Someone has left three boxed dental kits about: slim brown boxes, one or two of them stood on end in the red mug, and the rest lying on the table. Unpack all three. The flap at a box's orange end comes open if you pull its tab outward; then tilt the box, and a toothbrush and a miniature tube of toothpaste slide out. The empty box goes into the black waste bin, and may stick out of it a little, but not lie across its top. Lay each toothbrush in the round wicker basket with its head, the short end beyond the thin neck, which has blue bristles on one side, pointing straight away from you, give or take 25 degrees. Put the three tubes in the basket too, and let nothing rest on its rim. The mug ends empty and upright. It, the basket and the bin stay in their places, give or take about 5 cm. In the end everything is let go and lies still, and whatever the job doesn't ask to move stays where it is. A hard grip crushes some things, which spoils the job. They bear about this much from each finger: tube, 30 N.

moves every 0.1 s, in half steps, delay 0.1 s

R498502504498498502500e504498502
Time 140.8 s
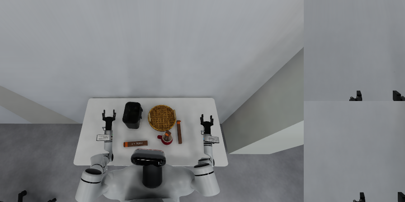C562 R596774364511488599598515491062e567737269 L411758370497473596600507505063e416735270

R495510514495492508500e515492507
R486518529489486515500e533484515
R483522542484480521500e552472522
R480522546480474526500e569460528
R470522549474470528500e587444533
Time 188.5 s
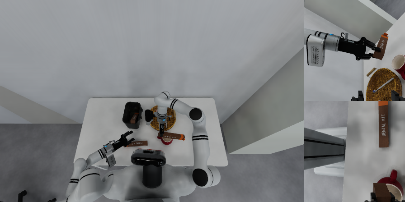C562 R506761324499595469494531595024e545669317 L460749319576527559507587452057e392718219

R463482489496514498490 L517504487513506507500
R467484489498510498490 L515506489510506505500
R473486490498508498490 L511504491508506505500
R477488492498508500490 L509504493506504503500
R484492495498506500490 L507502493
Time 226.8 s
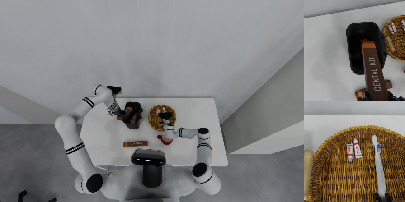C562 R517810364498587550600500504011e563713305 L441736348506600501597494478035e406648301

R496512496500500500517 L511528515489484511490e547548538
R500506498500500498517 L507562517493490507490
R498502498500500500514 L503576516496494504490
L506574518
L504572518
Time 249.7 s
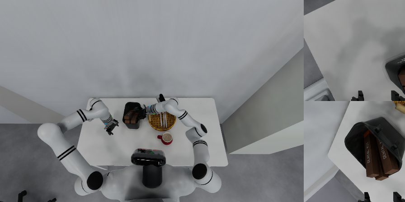C562 R462745354432572514544555429046e555707311 L430743327501600498547501588056e392648292

hold
hold
hold
hold
hold
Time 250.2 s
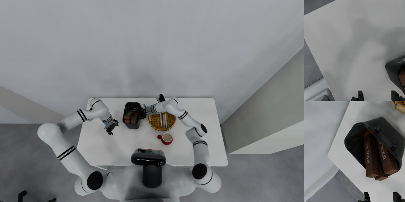C562 R463745354432572514544555429046e555707311 L430743327501600498547501588056e392648292

hold
hold
hold
hold
hold
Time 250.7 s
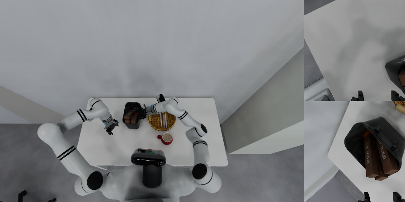C562 R463745354432572514544555429046e555707311 L430743327501600498547501588056e392648292

done
